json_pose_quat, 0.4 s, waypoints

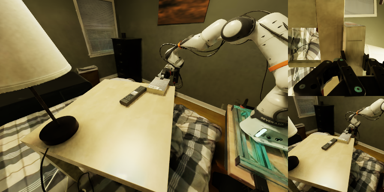R 587 72 14, -21 98 1, 1 -1 100, 32. Camera 317 669 336, 48 -66 -57, -82 -57 -4
{"arm": {"position": [0.587, 0.072, 0.014], "rotation": [0.079, 0.070, -0.699, -0.708], "gripper": 0.032}}

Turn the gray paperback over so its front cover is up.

{"arm": {"position": [0.583, 0.075, 0.014], "rotation": [0.070, 0.067, -0.702, -0.705], "gripper": 0.000}}
